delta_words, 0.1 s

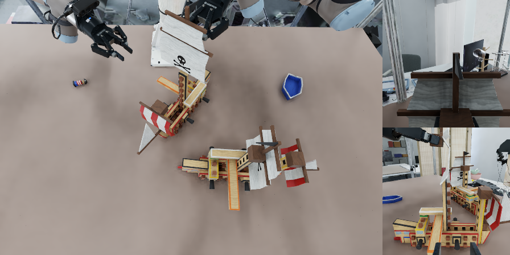R -220 480 515, 79 34 -50, -53 0 -85, 43. L 13 329 418, -53 31 -79, -83 -2 55, 41. Camera 704, 4 91 42, 100 -5 0

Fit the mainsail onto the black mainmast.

R right 0 open 1 L left 20 down 44 near 18 tipnear 5 tipleft 2 close 40
